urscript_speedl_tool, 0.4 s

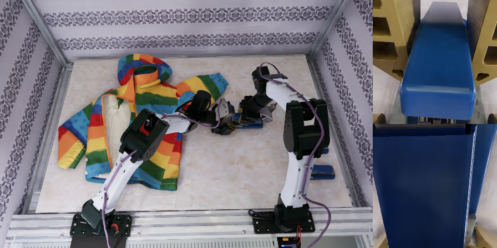R 205 915 546, -37 93 1, -1 1 -100, 25. L 177 942 547, 93 37 5, 5 1 -100, 59. Camera 953, -1 87 49, 100 1 0

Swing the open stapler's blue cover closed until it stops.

speedl(in_tool([0.005, 0.004, 0.014, 0.00, 0.01, 0.01]), a=5) # right
rq_move(197) # right
speedl(in_tool([0.000, 0.000, 0.000, 0.00, 0.00, 0.00]), a=5) # left
rq_move(135) # left
